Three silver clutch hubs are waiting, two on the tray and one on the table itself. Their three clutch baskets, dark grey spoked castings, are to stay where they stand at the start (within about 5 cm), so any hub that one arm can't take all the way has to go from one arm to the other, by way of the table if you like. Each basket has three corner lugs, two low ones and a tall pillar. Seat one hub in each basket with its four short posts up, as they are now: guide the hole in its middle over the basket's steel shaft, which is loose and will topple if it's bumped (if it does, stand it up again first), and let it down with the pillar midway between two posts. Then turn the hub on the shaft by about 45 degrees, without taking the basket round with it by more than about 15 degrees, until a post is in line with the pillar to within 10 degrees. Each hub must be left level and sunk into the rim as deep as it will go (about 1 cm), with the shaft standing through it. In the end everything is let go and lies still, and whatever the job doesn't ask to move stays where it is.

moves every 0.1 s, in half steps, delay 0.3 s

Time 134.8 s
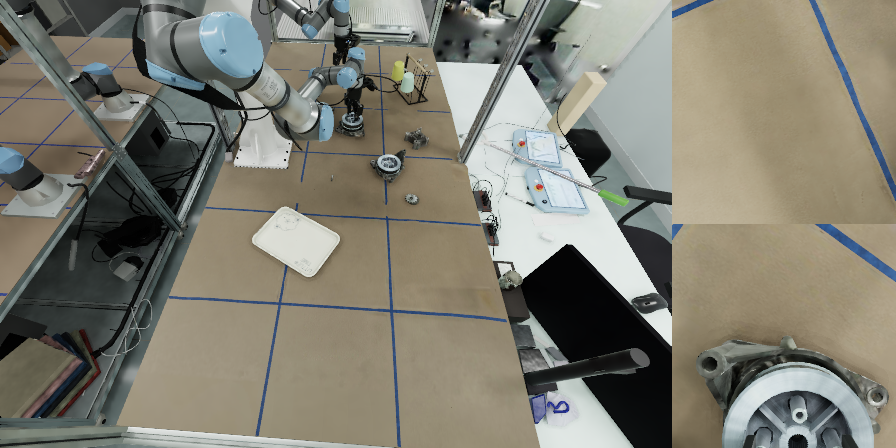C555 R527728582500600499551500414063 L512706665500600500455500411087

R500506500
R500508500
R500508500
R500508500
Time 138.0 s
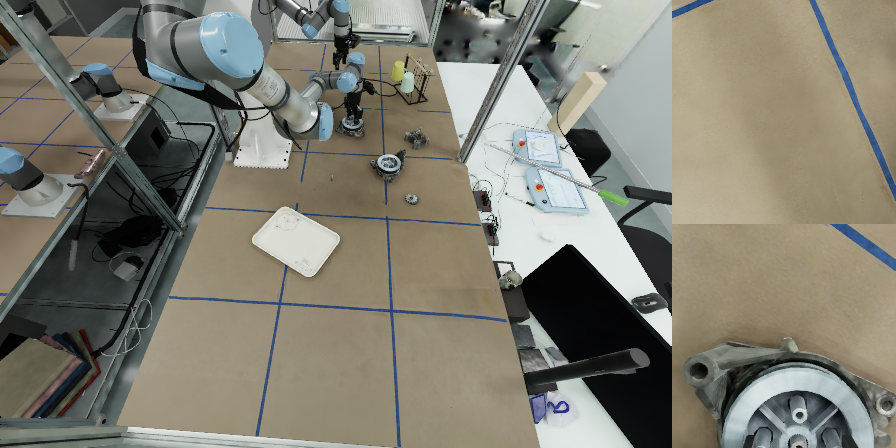C555 R527733582500600500551500414063 L512706665500600500455500411087

R500502496500438500490
R502502496500422500490
R502502496500410500490
R502502498500408500490
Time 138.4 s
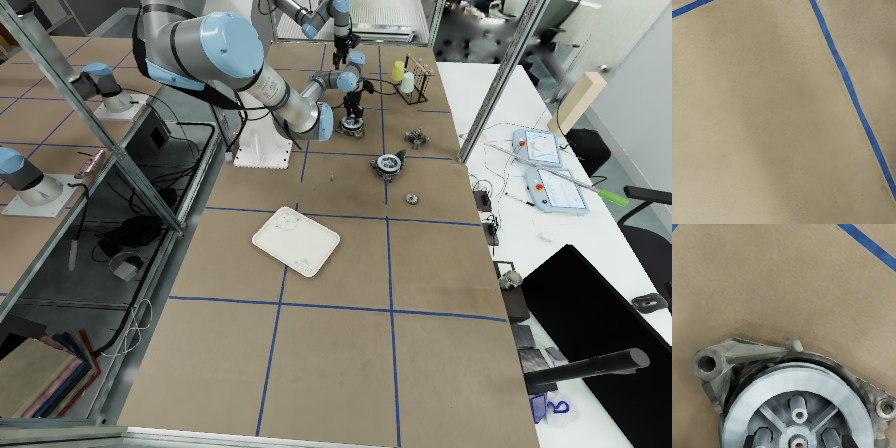C555 R527732582500600500561500421063 L512706665500600500455500411087

R502502498500406500490
R502502498500418500490
R502500498500428500490
R504500500500450500490
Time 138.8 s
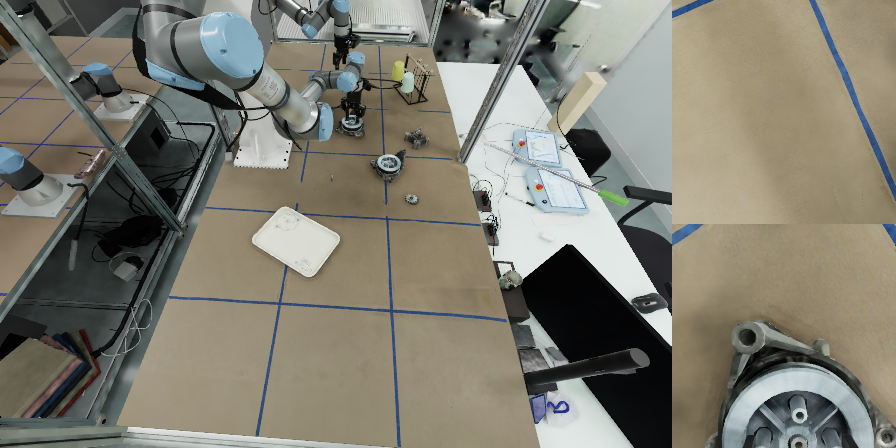C555 R526732582500600500585500448063 L512706665500600500455500411087

R504498500500468500490
R504498500500482500490
R504498502502492500490
R502496502
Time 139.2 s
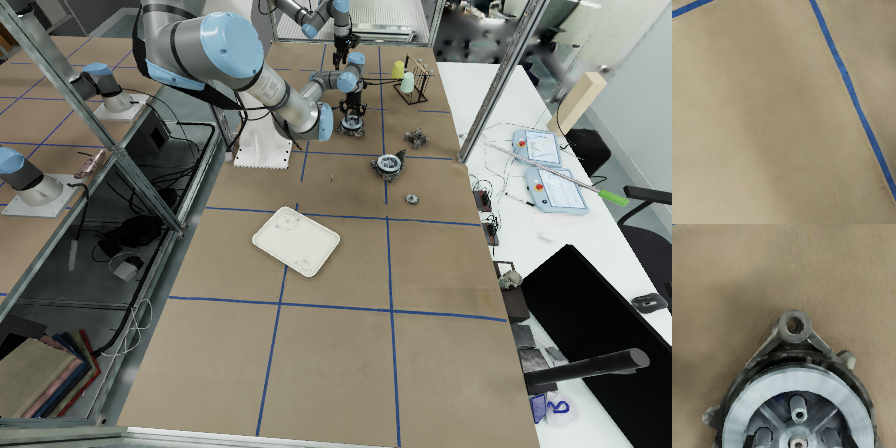C555 R526733581500600499596500473063 L512706665500600500455500411087

R502498502
hold
hold
hold
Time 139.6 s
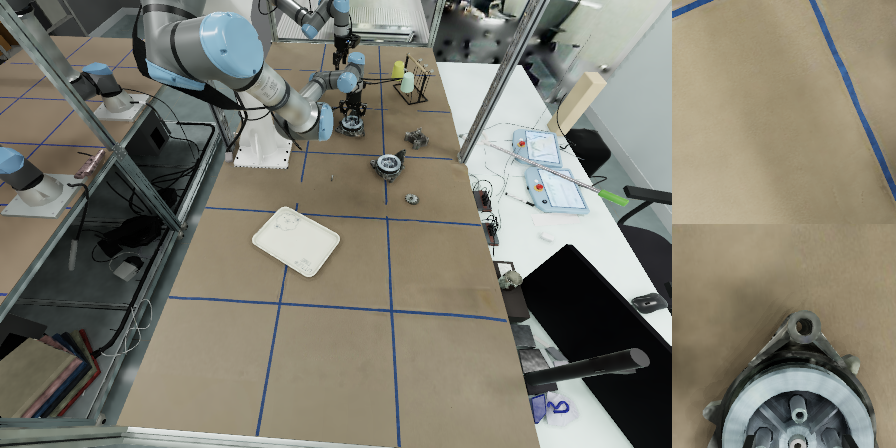C555 R526733582500600500597500477063 L512706665500600500455500411087

hold
R504500498500500500526
R502500498500500500526
R502500498500500500526
R502500498500500500526
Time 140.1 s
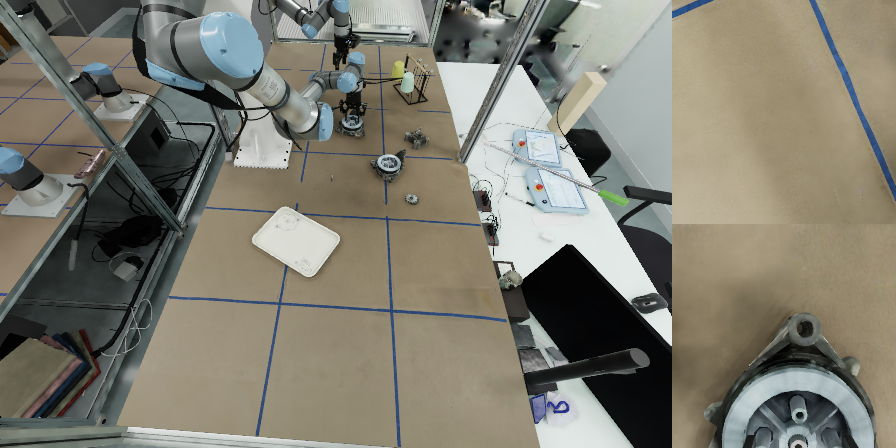C555 R527733582500600500597500477063 L512706665500600500455500411087

R500500498500500500522
R500502498498500500505
hold
hold
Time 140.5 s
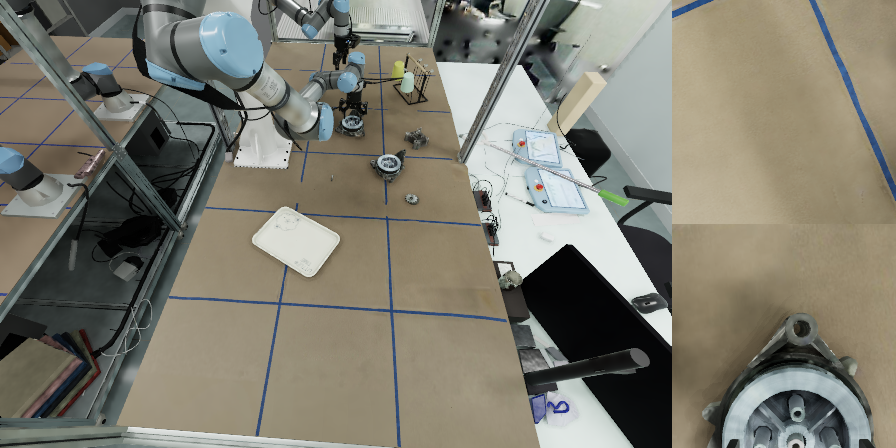C555 R527732582500600500597500477088 L512706665500600500455500411087

hold
hold
hold
hold
hold
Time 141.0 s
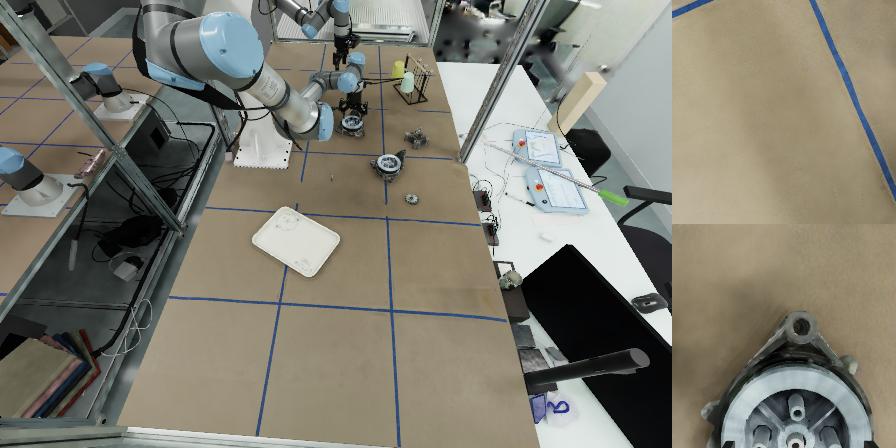C555 R527733581500600500597500477088 L512706665500600500455500411087

R498488500
R498476500
R498432502
R498394502
R500360500
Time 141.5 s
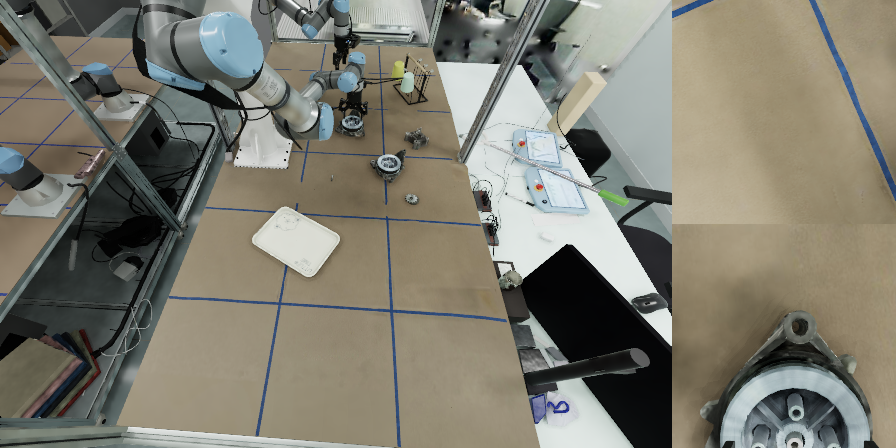C555 R527732581500600499597500477088 L512706665500600500455500411087

R502340498
R500370500
R500408500
R500446500
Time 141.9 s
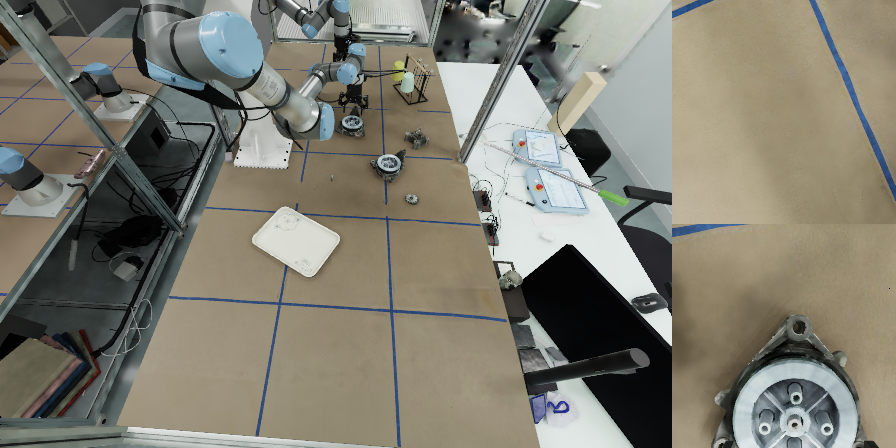C555 R527719582500600499597500477088 L512706665500600500455500411087

R500472500
R502486500
R502494500
hold
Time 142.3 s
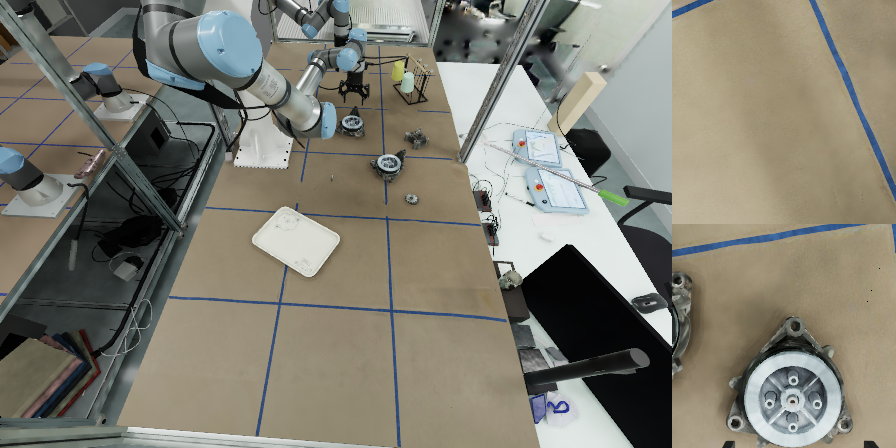C555 R527709582500600499597500477088 L512706665500600500455500411087

hold
hold
R500504500
R500504500
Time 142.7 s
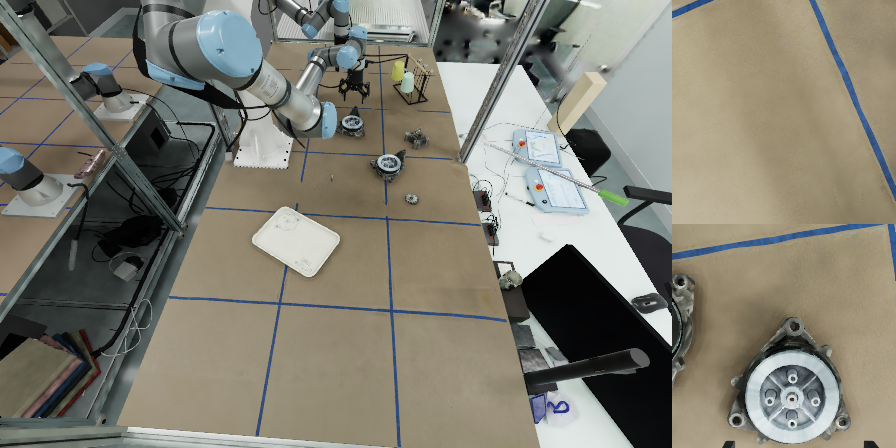C555 R527707582500600499597500477088 L512706665500600500455500411087

R500504500
R500504500
R500504500
R500504500
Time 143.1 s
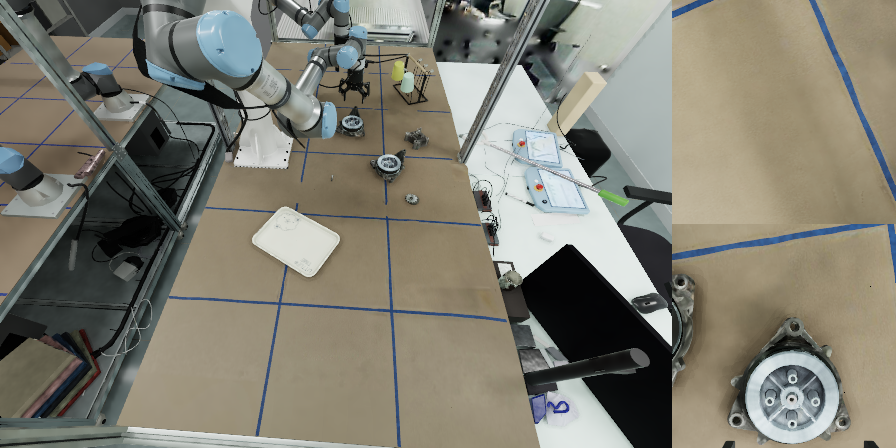C555 R527707582500600500597500477088 L512706665500600500455500411087

R500504498
hold
hold
hold
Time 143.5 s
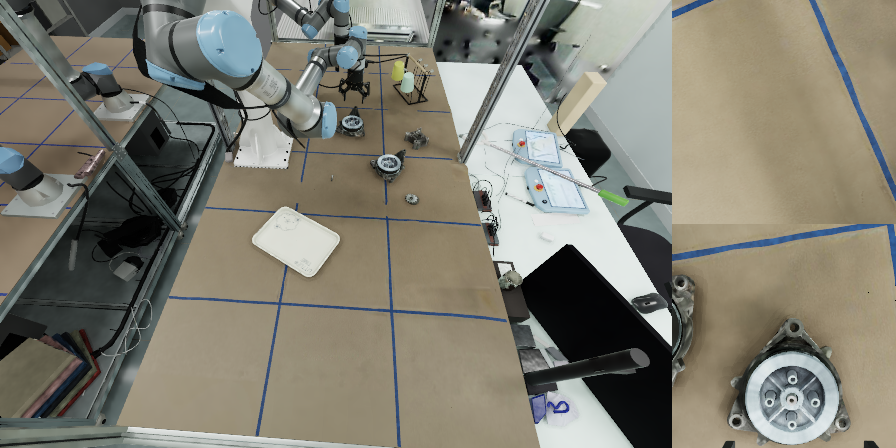C555 R527707582500600500597500477088 L512706665500600500455500411087

hold
hold
hold
hold
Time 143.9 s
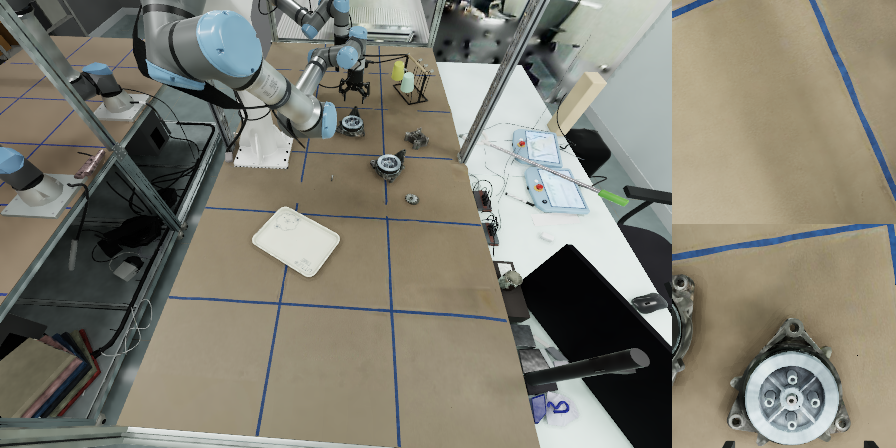C555 R527708582500600500597500477088 L512706665500600500455500411087

done
